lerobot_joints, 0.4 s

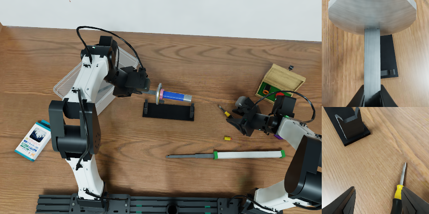R joints -16 97 43 -18 -49 -63, 329 -214 80, 43 67 -61, 83 -55 -2, 45. L joints -3 115 94 -67 36 99, 383 137 153, 1 -59 -81, -98 15 -13, 14. Camera -23 57 933, 41 0 -91, 4 -100 2
{"right_j1.pos": -15.9, "right_j2.pos": 96.6, "right_j3.pos": 43.3, "right_j4.pos": -17.9, "right_j5.pos": -49.0, "right_j6.pos": -63.3, "right_grip.pos": 49, "left_j1.pos": -2.9, "left_j2.pos": 114.8, "left_j3.pos": 93.7, "left_j4.pos": -67.2, "left_j5.pos": 36.5, "left_j6.pos": 98.7, "left_grip.pos": 15}

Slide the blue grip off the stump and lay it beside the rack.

{"right_j1.pos": -2.5, "right_j2.pos": 88.2, "right_j3.pos": 54.8, "right_j4.pos": -28.1, "right_j5.pos": -46.9, "right_j6.pos": -60.5, "right_grip.pos": 49, "left_j1.pos": -2.9, "left_j2.pos": 114.8, "left_j3.pos": 93.7, "left_j4.pos": -67.2, "left_j5.pos": 36.5, "left_j6.pos": 98.7, "left_grip.pos": 0}
